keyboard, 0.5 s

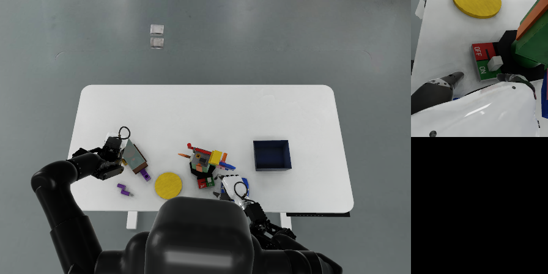R 19 1190 297, -71 68 19, 4 -24 97, 44, tips -18 110 204, -18 177 219, -32 110 174, -53 115 167, -72 125 156. L -361 1143 417, -1 97 -25, 1 25 97, 0, tips 30 123 189, 32 159 196, 39 126 149, 60 131 142, 82 135 135. Camera 1221, -2 92 40, 100 2 0

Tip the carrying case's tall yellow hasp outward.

R> a10 f3 w1 x3 L> a13 f3 s11
